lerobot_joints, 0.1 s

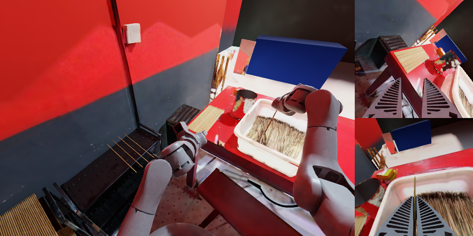R joints -23 -14 22 -92 44 -60 -43, 718 -541 180, 70 -39 -60, -62 -75 -23, 5. L joints 58 -5 25 -119 -55 35 46, 561 -87 121, 78 -34 -53, 9 -77 64, 53. Base. Camera 55 26 642, 78 0 -63, 0 -100 0
{"right_j1.pos": -23.0, "right_j2.pos": -13.7, "right_j3.pos": 21.9, "right_j4.pos": -91.7, "right_j5.pos": 44.1, "right_j6.pos": -60.4, "right_j7.pos": -42.6, "right_grip.pos": 4, "left_j1.pos": 58.2, "left_j2.pos": -5.2, "left_j3.pos": 25.4, "left_j4.pos": -119.4, "left_j5.pos": -54.8, "left_j6.pos": 35.4, "left_j7.pos": 46.1, "left_grip.pos": 45, "forward.pos": 0.0, "left.pos": 0.0, "turn_left.pos": 0.0}

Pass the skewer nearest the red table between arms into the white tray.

{"right_j1.pos": -23.0, "right_j2.pos": -13.7, "right_j3.pos": 21.9, "right_j4.pos": -91.7, "right_j5.pos": 44.1, "right_j6.pos": -60.4, "right_j7.pos": -42.6, "right_grip.pos": 0, "left_j1.pos": 55.8, "left_j2.pos": -6.9, "left_j3.pos": 20.5, "left_j4.pos": -109.9, "left_j5.pos": -51.7, "left_j6.pos": 29.0, "left_j7.pos": 48.8, "left_grip.pos": 46, "forward.pos": 0.0, "left.pos": 0.0, "turn_left.pos": 0.0}
